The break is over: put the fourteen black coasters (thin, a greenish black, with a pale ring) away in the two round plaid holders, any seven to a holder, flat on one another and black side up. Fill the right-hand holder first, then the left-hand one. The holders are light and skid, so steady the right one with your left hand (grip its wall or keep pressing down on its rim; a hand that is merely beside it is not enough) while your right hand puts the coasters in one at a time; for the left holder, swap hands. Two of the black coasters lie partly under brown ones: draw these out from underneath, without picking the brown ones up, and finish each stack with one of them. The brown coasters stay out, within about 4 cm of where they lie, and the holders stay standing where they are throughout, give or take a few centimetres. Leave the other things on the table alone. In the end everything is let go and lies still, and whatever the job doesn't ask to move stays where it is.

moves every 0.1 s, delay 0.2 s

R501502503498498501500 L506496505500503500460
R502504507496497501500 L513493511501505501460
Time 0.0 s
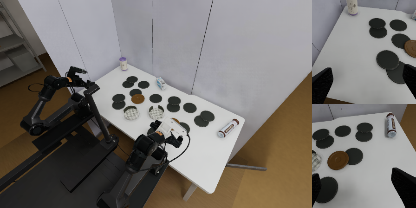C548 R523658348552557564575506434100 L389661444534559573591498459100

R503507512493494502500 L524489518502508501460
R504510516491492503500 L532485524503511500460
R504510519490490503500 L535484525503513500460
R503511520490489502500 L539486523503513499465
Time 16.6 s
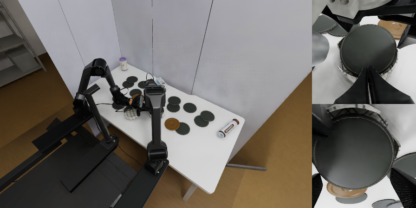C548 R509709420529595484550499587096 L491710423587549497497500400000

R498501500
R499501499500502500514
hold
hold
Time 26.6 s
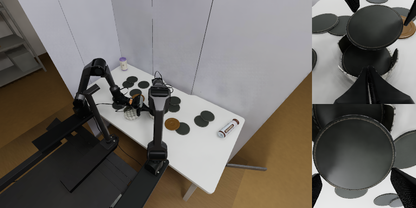C548 R517704416522597486553501585098 L491710423587550498497500400000

R500498498
R501498498
R501498499
R501498498
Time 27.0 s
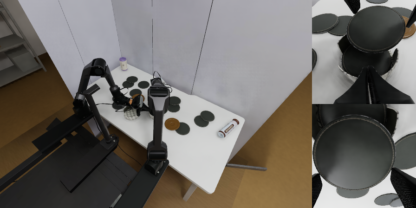C548 R515704416522596485553501585098 L491710423587550498497500400000

R501498498
R501498499
R501498499
R501498498
R501498498
R501498498
R501498498
R501498498
R501498499
R501498500
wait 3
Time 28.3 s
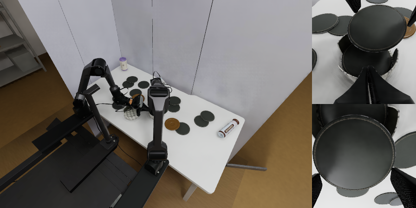C548 R516703415523596485552500585098 L491710423587550498497500400000

R496504502500501498490
R492509504499502498490 L500500500
R488513506498504497490 L500501500
R486517507498504498490
R487515508499503498490
R489511508
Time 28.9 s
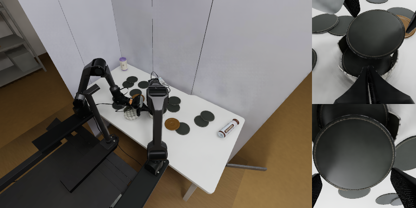C548 R513706416525595484554500584098 L491710423587550498497500400000

R491507509
R492505508
R494504506
R494504505
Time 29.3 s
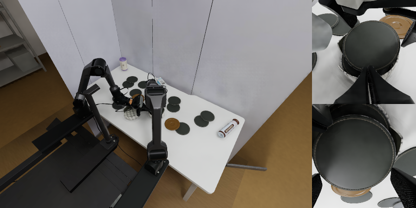C548 R509709418526595483556499583098 L491710423587550498497500400000

R496504504
R498504503
R499503502499501501514
R499503501
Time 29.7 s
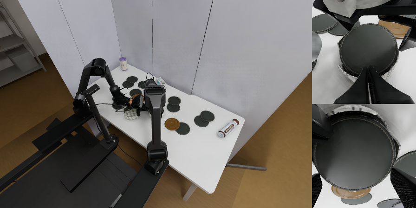C548 R508709420527595483556499583097 L491710423587550498497500400000

R499503501
R499503501
R499503501
R499503501
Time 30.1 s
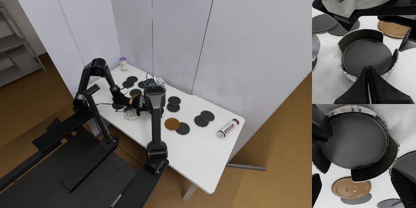C548 R508709420527595483556499583099 L491710423587550498498500400000

R505497497501501503500
R511491493502501505500
R522487489504505507500
R531485490507509508500
R527490493506508507500
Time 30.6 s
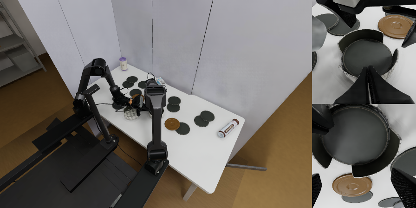C548 R510707418525595483557500582099 L491710423587550498498500400000

R529496496506512506500
R533500498506517506500
R537501499507521506500
R541501498508523506500
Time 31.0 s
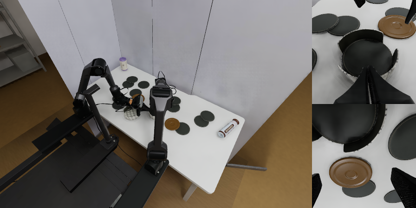C548 R520703414517597484567501574099 L491710423587550498498500400000

R542501499508524505500
R542501500508524504500
R542500501509525503500
R543501503509525503500
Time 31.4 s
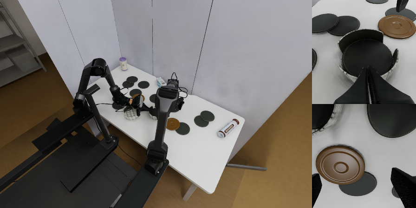C548 R534704412508599486584501555099 L491710423587550498498500400000

R529502504507517502500
R530503504506517501500
R534504503506519501500
R526504505505515501500
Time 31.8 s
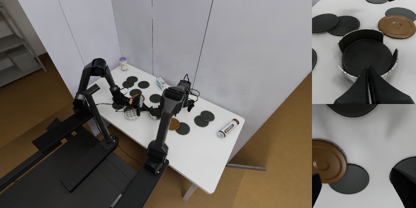C548 R547704410503600491594501533099 L491710423587550498498500400000

R531505503505517500500
R536505502505520500500
R528504503505516500500
R532505501504518500500
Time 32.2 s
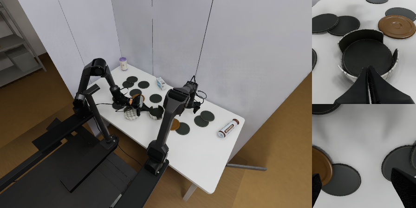C548 R556705410501600493599500516099 L491710423587550498498500400000

R536506501504520500500
R528505503503516500500
R531505500503517500500
R534506499503519500500
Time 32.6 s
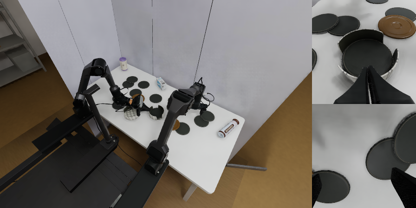C548 R567706410501600496600499496099 L491710423587550498498500400000

R527505499502516501500
R527505497502516501500
R525505498502515501500
R524504499502515501500
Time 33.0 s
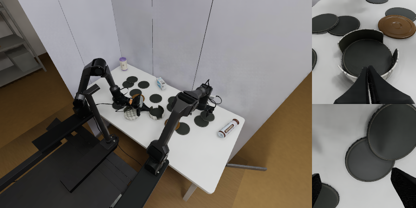C548 R577708409502600498597498478099 L491710423587550498498500400000

R520504499502512501500
R516503499502510501500
R513503500501508501500
R512503500501508501500
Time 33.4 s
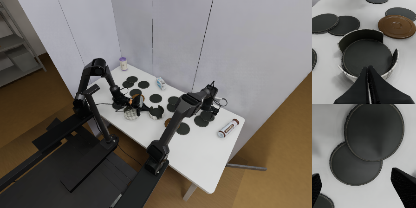C548 R584709409502600499593498464099 L491710423587550498498500400000

R511503500501507500500
R510503500502507500500
R510502500502506500500
R511502500501506500500
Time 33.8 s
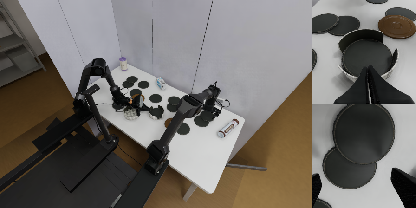C548 R588709408501600499591498458099 L491710423587550498498500400000

R508502500501505500500
R505502500501503501500
R503502500
R503501500
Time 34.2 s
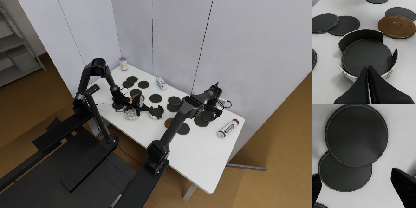C548 R590710408502600499588498453099 L491710423587550498498500400000

R502501501
R502501501
R502502501
R502502501
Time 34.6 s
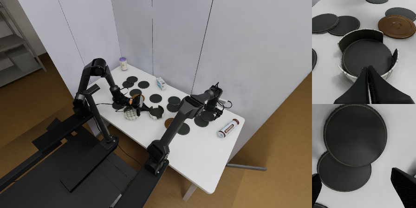C548 R590710408501600499588498453099 L491710423587550498498500400000

R502501501
R502501501
R502501501
R502501501
R502501501
R502501501
R502509501502501501500
R502516501502501503500
R502522501502501503500
R502524501503500503500
R504519504503499501500
R505515506
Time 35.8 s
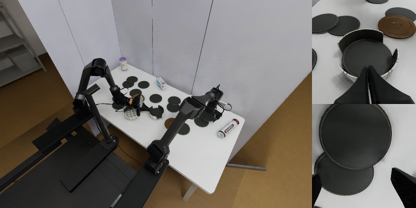C548 R590714407497600499587502451099 L491710423587550498498500400000

R506510508
R508505512
R508502514
R506501513
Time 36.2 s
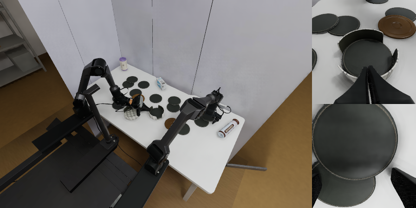C548 R591719408496600500587504451099 L491710423587550498498500400000

R502502509
R500503505
R499502504500500501481
R499501503500500501481
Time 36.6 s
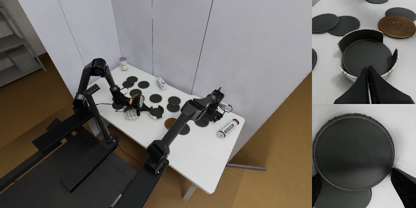C548 R594720411497600502587503451099 L491710423587550498498500400000

R498501503500500500483
R498501502500499500484
R498502502501499500484
R497492503
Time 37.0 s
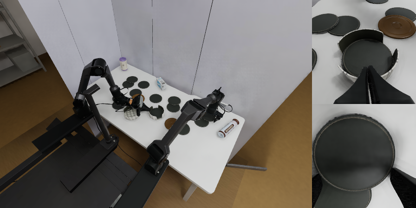C548 R595720411497600501587503451097 L491710423587550498498500400000

R496483503502499498490
R483479503500491499490
R471477504499484500490
R461482506498477500490
R457487505498474500490
R457489504498474499490
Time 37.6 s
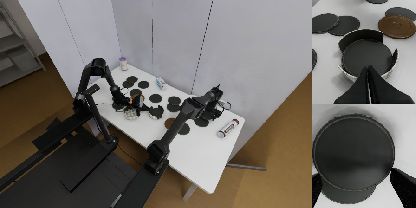C548 R589714412496600501591504459097 L491710423587550498498500400000

R459490503499474498490
R461489505499473497490
R462489505500473497490
R462489505500473497490
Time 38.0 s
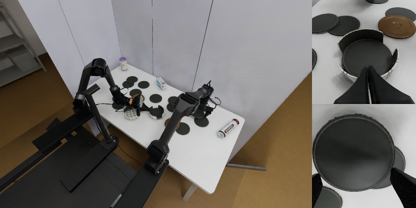C548 R573711412493600496599506485097 L491710423587550498498500400000

R462490504500473496490
R462490504500473496490
R461490504500473496490
R461491504500473496490
